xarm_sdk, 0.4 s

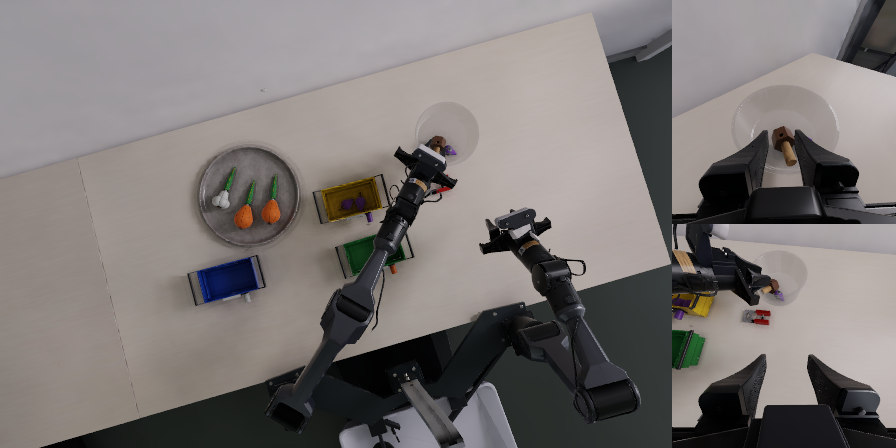R 288 -300 151, 57 5 -82, 9 -100 0, 55. L 502 -215 76, 60 -63 -50, -72 -69 1, 33. Camera 339 94 1481, 4 -1 -100, -28 -96 0
right.set_servo_cartesian([288.0, -300.3, 151.0, 179.9, -35.2, 5.3])
right.set_gripper_position(472)
left.set_servo_cartesian([501.9, -215.2, 75.6, 179.4, -59.8, -45.7])
left.set_gripper_position(286)

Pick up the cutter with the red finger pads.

right.set_servo_cartesian([301.8, -289.4, 189.2, 174.0, -38.5, 15.9])
right.set_gripper_position(475)
left.set_servo_cartesian([481.8, -193.1, 111.4, 179.3, -60.2, -45.9])
left.set_gripper_position(294)
